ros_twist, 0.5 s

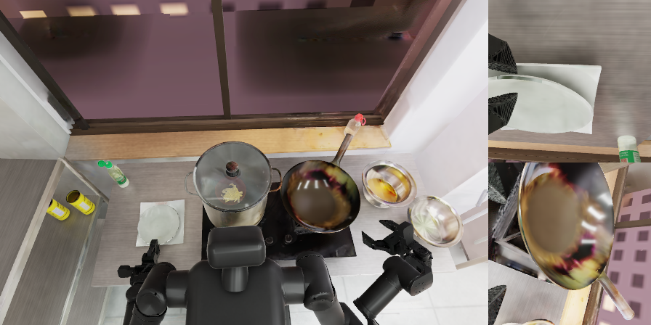R 263 -556 323, 73 38 -57, 45 -89 -2, 95. L 291 413 64, 78 3 -62, 62 3 78, 26. Camera -111 -30 1524, 51 -1 -86, -4 -100 -1

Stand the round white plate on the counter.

right_twist: {linear: {x: 0.000, y: 0.000, z: 0.000}, angular: {x: 0.00, y: 0.00, z: 0.00}}
right_gripper: {position: 0.095}
left_twist: {linear: {x: -0.003, y: 0.000, z: -0.015}, angular: {x: 0.00, y: -0.01, z: 0.00}}
left_gripper: {position: 0.000}
